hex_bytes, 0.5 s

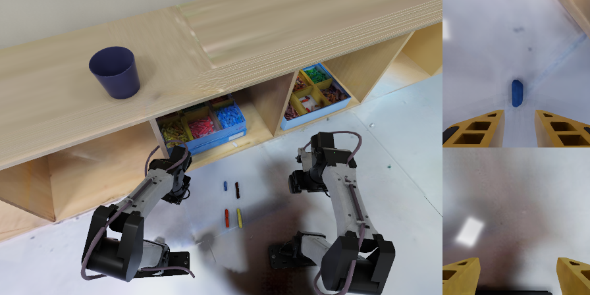R 272 794 309, -1 99 10, 100 0 6, 59. L -157 868 314, -6 99 11, 39 -8 92, 22. Camera 913, 0 86 50, 100 0 0

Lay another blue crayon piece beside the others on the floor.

8068018017F18048055C080080C88A8637FF821C19
